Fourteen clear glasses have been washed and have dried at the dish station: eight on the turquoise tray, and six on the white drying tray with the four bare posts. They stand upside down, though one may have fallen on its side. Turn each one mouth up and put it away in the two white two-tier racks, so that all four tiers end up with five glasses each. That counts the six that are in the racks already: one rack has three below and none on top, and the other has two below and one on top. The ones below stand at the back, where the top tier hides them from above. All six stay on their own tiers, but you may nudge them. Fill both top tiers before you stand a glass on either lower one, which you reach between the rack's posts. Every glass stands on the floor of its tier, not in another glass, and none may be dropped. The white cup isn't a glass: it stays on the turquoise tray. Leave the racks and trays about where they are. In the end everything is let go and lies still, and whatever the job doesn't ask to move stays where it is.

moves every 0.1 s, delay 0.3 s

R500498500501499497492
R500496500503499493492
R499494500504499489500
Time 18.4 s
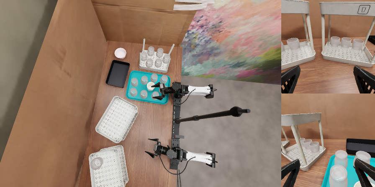C574 R524775331401503489489503599090 L514787222404514525525498597091

R499482501504498489500
R497480502505498487500
R496483501505497486500
R494484500505496485500
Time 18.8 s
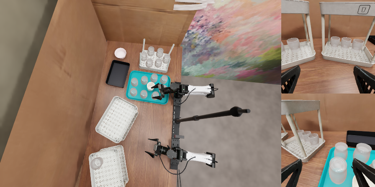C574 R524780331402518488488503599083 L514787222404514525525498597091

R493485501504496485500
R491485502504496485500
R490485503505496486500
R488486504505497486500
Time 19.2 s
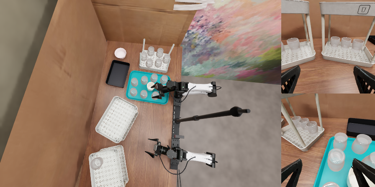C574 R522781331410542487487502599083 L514787222404514525525498597091

R487487506505497485500
R486489509506498485500
R485489511507499485500
R485491512508498485500
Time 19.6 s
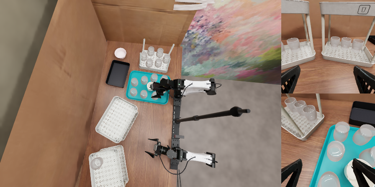C574 R520783332425564486484503599083 L514787222404514525525498597091

R483490512508498486500
R483492511508497485500
R483492510508497485500
R483494508507497485500
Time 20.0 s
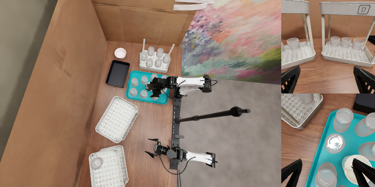C574 R517786333446583486482504598083 L514787222404514525525498597091

R484496507506497485500
R483500506506497485500
R483502504505497487500
R485500503504497492500
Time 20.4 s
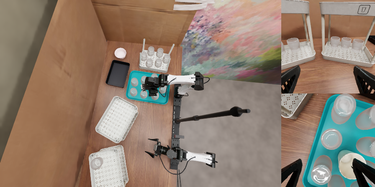C574 R514789336468594490480504598083 L514787222404514525525498597091

R487500502503498498500
R488499501503498502500
R489499500503498503500
R489501499502499503500
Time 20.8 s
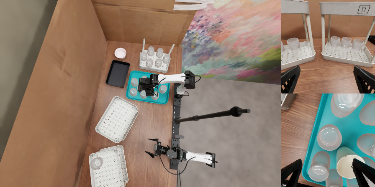C574 R511793337486599491479506598083 L514787222404514525525498597091

R491503499502499502500
R492505499
R495505499
R497504499
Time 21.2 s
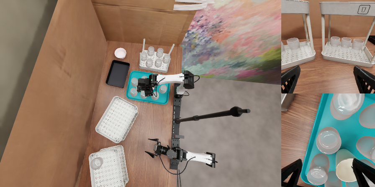C574 R509794337485599492478504597083 L514787222404514525525498597091

R499503500
R499503500
R499502500
R499502500
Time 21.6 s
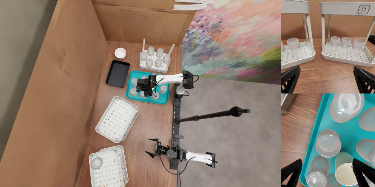C574 R508795336484599493477504597083 L514787222404514525525498597091

hold
hold
hold
hold
hold
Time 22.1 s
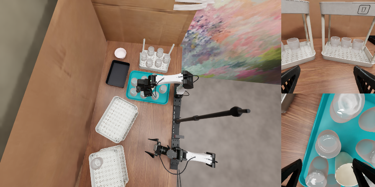C574 R507795336485599494477503597083 L514787222404514525525498597091

R498510499
R496521498
R496531497
R497535497
R497529498
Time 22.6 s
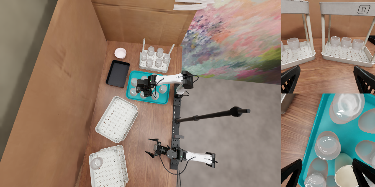C574 R506797336483598494477502597083 L514787222404514525525498597091

R498523499
R498510500
R499502500
R499498500500500501484
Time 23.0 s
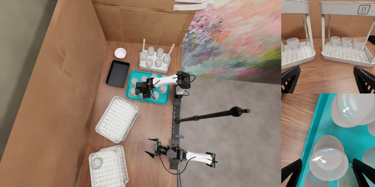C574 R504808335484599494476502597083 L514787222404514525525498597091

R499498500500500501484
R499498500500500501493
R499498500
R500498500
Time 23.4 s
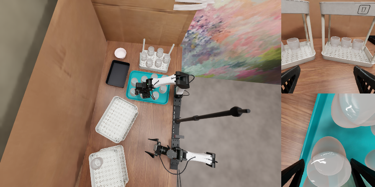C574 R504810335485599494477502597071 L514787222404514525525498597091

R500498500
R499498500500500500474
R499498500500500501474
R499498500499500501482
R499498499499500501482
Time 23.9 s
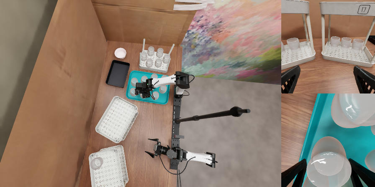C574 R504810336485599494477502597063 L514787222404514525525498597091

R499498499499500501482
R496483500500500502490 L502496504503502498500
R493468500500500504490 L503491509506503496500
R489464500500500506490 L504488510507504496500
R483453495497500510490 L505479513510505496500
R485445490494500511490 L506474514512505496500
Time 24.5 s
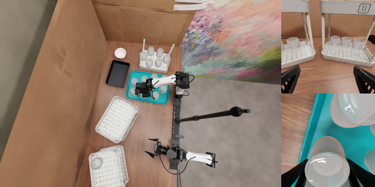C574 R506810336487599495477502597060 L514789222405517525525497597091

R488449488493500510490 L506475515512506496500
R493464479489503512490 L507473517514506495500
R498479470484505513490 L508472519515506492500
R503484463480506514490 L509469522517507490500
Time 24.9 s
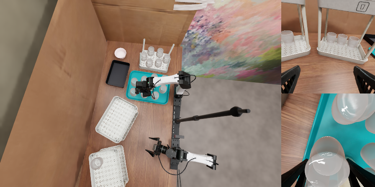C574 R506801335486599493477504597060 L516788225407523530527488595091

R508486461477506512490 L509468522518506490500
R507483461476506512490 L509468522519506490500
R506480462475506512490 L509468522519505489500
R507478463474506511490 L509467523519505488500
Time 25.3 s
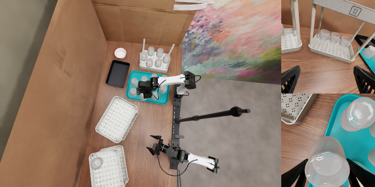C574 R505796328472594481479513597060 L518783230412529537530473592091

R507477463474505511490 L509467524519505488500
R508475464474504510490 L509466524519505487500
R509474465473503510490 L510467524519505487500
R510472467473503509490 L510465524519506487500
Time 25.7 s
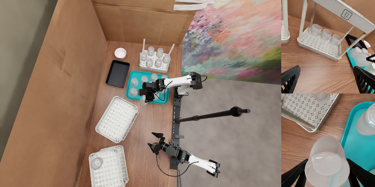C574 R507792319457583465482530594060 L521778236419535546528455585091

R512471469473502508490 L511466525519506487500
R513469470473501508490 L511465525519506487500
R513467472473500508490 L512466526519506487500
R514466473473500507490 L513465525519506487500
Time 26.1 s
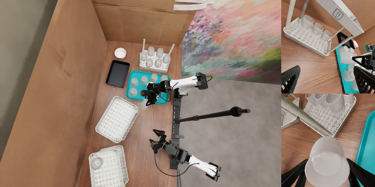C574 R509786310445567450481549585060 L524771243427540555523438575091

R515465475474499507490 L513466524519506486500
R516464478474499506490 L514465523519506486500
R515463481474499506490 L515465523519506485500
R513463485475500506490 L516465522518507485500
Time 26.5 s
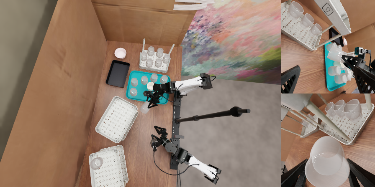C574 R512778303436545437475565572060 L526764250435540565516424563091

R511464489475502506490 L515465522518507485500
R511464492476502506490 L515466520518507486500
R510464494476502505490 L515467519518506486500
R509464497476502504490 L511466521517506486500
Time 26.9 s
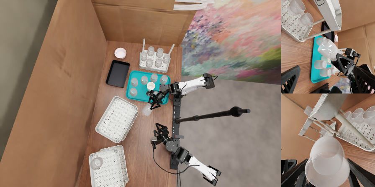C574 R516768298432519429466577554060 L530757256445539574506413550091

R509465498476502504490 L507465524517505487500
R507473501481502502490 L503472521513504491500
R504481503486503500490 L502479516509503494500
R501485505489503500490 L500482512506502498500
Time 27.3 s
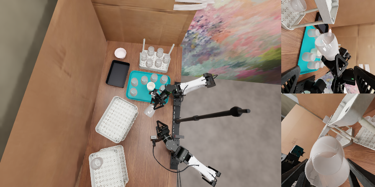C574 R520757295432495427457584534059 L532751262453535581493407537091

R501484504491503502490 L499480511505502501500
R502484504492502503490 L499481510504502502500
R503484503493502503490 L498481509504501503500
R502486504494502503490 L499481506504501503500
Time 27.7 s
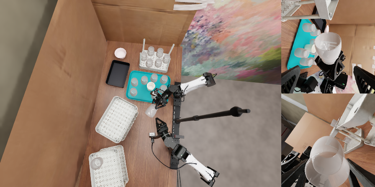C574 R522753295432485428457587522059 L531749267458534584486406531091

R501488503496502503490 L499482503504500503500
R500490504497503503490 L500481502504500503500
R500490503498503503490 L500481501504500504500
R500490503498502503490 L501482501503500504500
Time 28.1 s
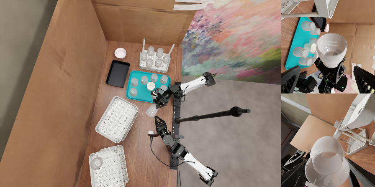C574 R523752295432480429456588518059 L530750269459535585484406531091

R500489503498502503490 L501482501503500504500
R499491503499502503490 L501485501503500503500
R499492503 L501491501
R499494502 L501496500
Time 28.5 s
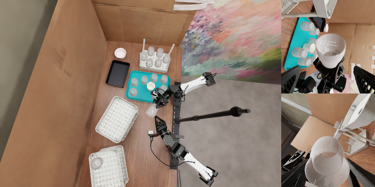C574 R523751295432479430456588517059 L530748269459533585485406530091

R500494501 L501497500
R500495500 L500497499
R500495500 L500498500
R500496500
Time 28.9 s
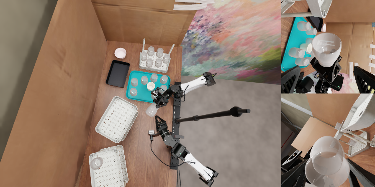C574 R523751295431478431456588517059 L530746270459531586487405528091

R500496500
R500496500
R500496500
R500496500
R500497499
R501498499
hold
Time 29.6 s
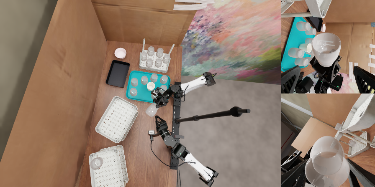C574 R523750296431478431455588517059 L530745270459531586487405528091

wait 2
L498503508499504501500
L495505516498507502500
L489510522497505501500
L486516525497504500500
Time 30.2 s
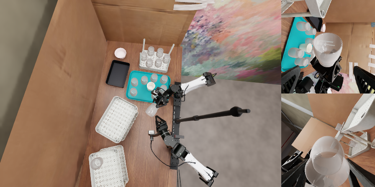C574 R523749296431477431454587517059 L530745270459530586488405527091

L486516526497502499500
L487515526498500499500
L489514523
L489513520
